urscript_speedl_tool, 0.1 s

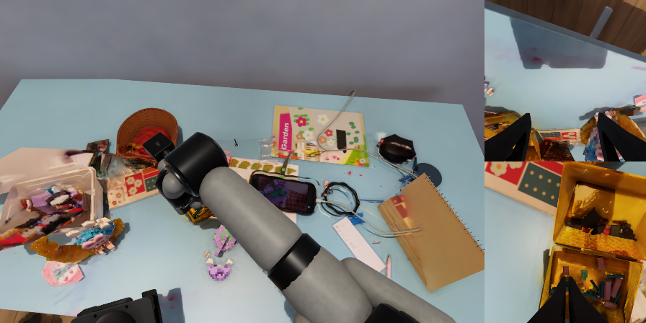R -108 527 226, -25 94 23, 70 0 72, 2. L -166 497 6, -9 94 33, -96 0 -27, 57. Camera 597, 1 87 49, 100 -1 0

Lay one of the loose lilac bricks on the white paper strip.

speedl(in_tool([-0.033, -0.001, 0.024, 0.03, 0.00, -0.08]), a=5) # right
rq_move(206) # right
speedl(in_tool([0.000, 0.000, 0.000, 0.00, 0.00, 0.00]), a=5) # left
rq_move(89) # left
